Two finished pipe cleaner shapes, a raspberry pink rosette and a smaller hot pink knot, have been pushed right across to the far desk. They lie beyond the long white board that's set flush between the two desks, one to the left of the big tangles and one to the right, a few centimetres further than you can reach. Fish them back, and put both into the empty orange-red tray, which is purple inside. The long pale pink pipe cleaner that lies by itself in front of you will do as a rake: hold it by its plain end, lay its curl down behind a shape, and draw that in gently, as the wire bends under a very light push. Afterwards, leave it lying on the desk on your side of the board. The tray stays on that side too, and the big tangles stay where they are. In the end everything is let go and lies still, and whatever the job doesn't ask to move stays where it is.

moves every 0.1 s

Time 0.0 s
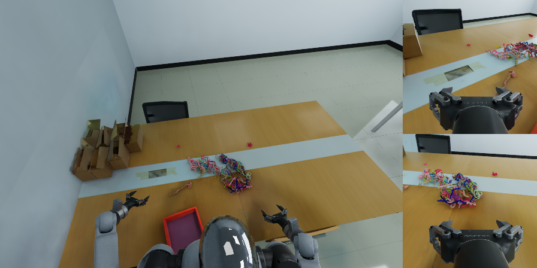C550 R598787337480559578596496528103e591745192 L398786364532557576593495464102e399750222

L509510502501504500460
L518520503502508499460
L521527503502510499460
L519526504502510499460e489494511
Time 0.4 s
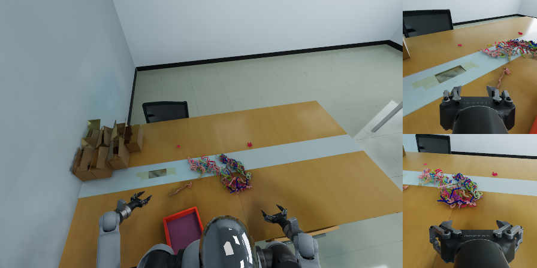C550 R598787337480559578596496528103e591745192 L405794365541554573588495454056e398750224

L520526504502511499468e488494515
L520527503502512499480
L520528503502513499493
L519527504502513499500
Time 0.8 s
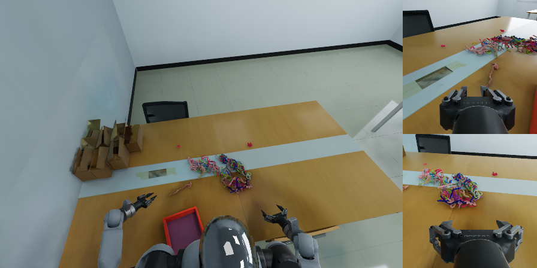C550 R598787337480559578596496528103e591745192 L414803367555550567578496438031e394750231

L518526504502512499500
L519527504502512499500
L517525504501510499500
L514521503501508499500
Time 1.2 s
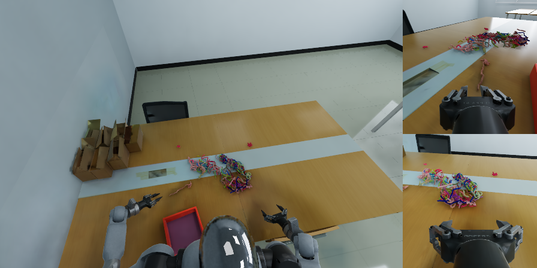C550 R598787337480559578596496528103e591745192 L422813369566548558567498426031e393753240

L511517502501507499500
L506510501500504499500
L505508502500502500500
L506508502501503500500
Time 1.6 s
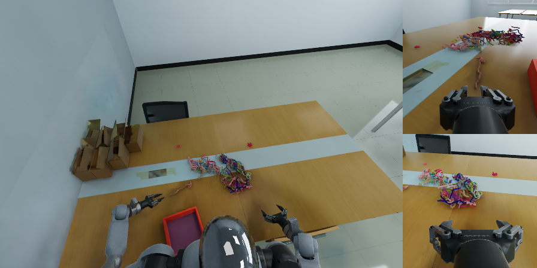C550 R598787337480559578596496528103e591745192 L425817370569547555563498422031e393754245

L507508501501503500500
L505508501500502500500
L505506501500502500500
L505506501501502499500
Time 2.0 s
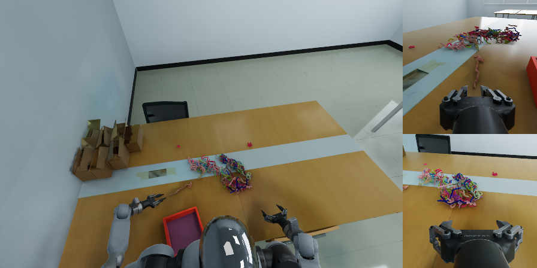C550 R598787337480559578596496528103e591745192 L427819370571546553560498420031e394756247

L505506501501502499500
L504506500
L502503501
hold
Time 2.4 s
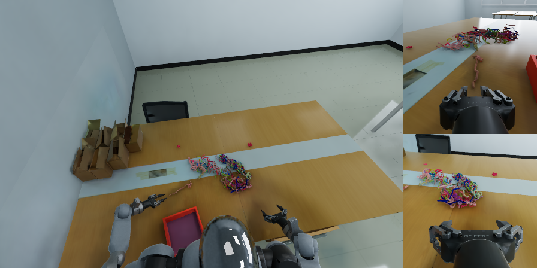C550 R598787337480559578596496528103e591745192 L428821370572546552559498419031e395757249

hold
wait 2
L503501502500501500500
L505502503
L505502503500501500500
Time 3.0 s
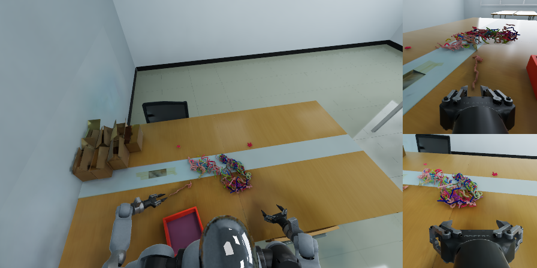C550 R598787337480559578596496528103e591745192 L429822371573546551558498419031e395757250

L504503503500502500500
L504503505
L504502504
L505503503
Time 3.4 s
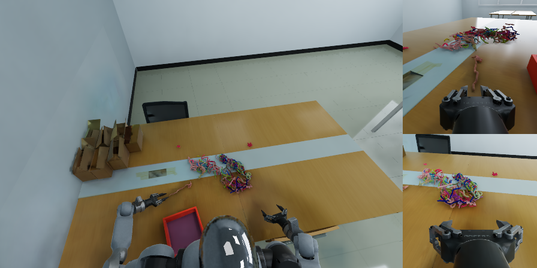C550 R598787337480559578596496528103e591745192 L431823372574545550557499418031e396758252

L505503504500501500500
L504502504
L503503503
L504504503500501500500
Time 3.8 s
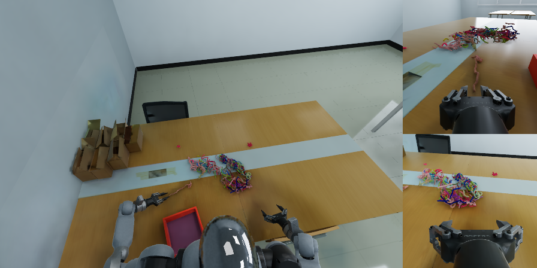C550 R598787337480559578596496528103e591745192 L433824374574546549556499417031e397759254

L504503503
L503502503
L504504502500501500500
L504505502
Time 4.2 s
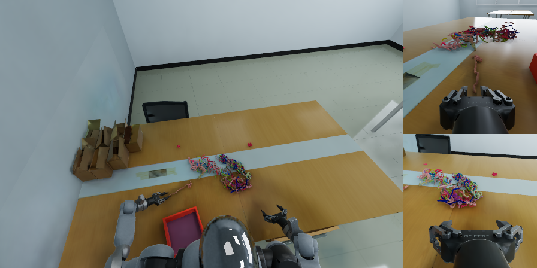C550 R598787337480559578596496528103e591745192 L434825375575545548555499416031e397760256

L502505502
L501505501
L502505501
L502505501
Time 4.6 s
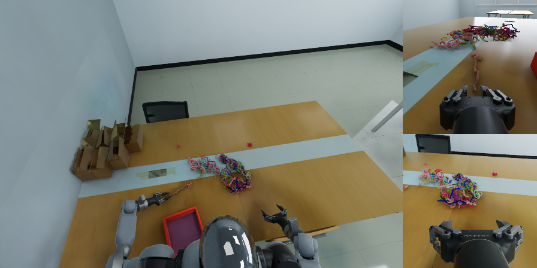C550 R598787337480559578596496528103e591745192 L435827375575545548555499416031e398761257

L502505502
L501505502
L502505502
L502506501
